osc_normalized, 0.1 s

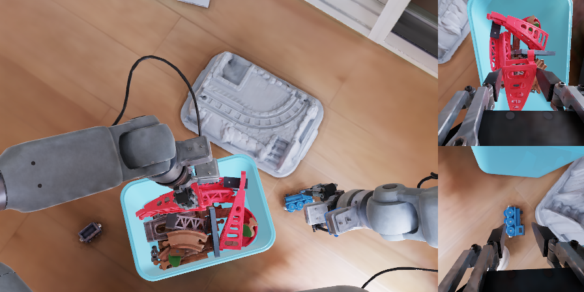R 289 -174 94, 25 36 -90, 94 12 31, 42. L 323 74 217, -13 -22 -97, -99 -4 15, 49. Camera 117 53 1445, 24 -3 -97, -14 -99 0

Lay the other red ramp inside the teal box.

[0.000, 0.000, 0.000, 0.000, 0.000, 0.000, 0.16, -0.036, 0.008, 0.000, 0.032, -0.014, -0.096, 0.40]
